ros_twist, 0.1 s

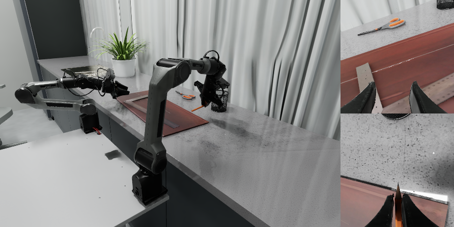R 408 -134 81, 29 43 -86, 7 -90 -42, 7. L 190 249 94, 94 -23 -26, -30 -92 -25, 36. Camera -288 -780 430, 55 73 -39, 80 -60 0

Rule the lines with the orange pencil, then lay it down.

right_twist: {linear: {x: -0.092, y: 0.251, z: 0.033}, angular: {x: 0.48, y: 0.56, z: -0.36}}
right_gripper: {position: 0.000}
left_twist: {linear: {x: 0.032, y: -0.088, z: 0.073}, angular: {x: 0.71, y: 0.15, z: -0.47}}
left_gripper: {position: 0.036}
